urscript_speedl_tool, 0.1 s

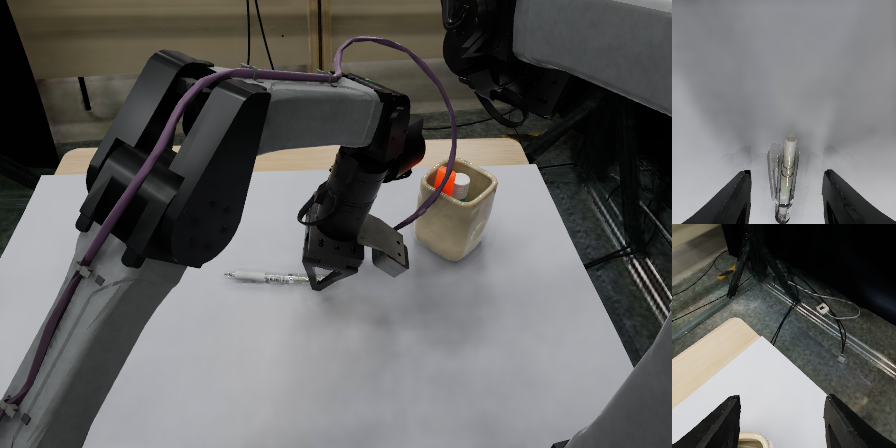R 223 319 542, 58 54 61, 73 -1 -68, 43. L -22 554 473, -27 96 -1, -2 -2 -100, 35. Camera 578, 0 70 71, 100 0 0

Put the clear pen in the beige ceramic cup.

speedl(in_tool([0.000, 0.000, 0.000, 0.00, 0.00, 0.00]), a=5) # right
rq_move(133) # right
speedl(in_tool([0.000, 0.006, 0.021, 0.00, 0.00, 0.00]), a=5) # left
rq_move(156) # left
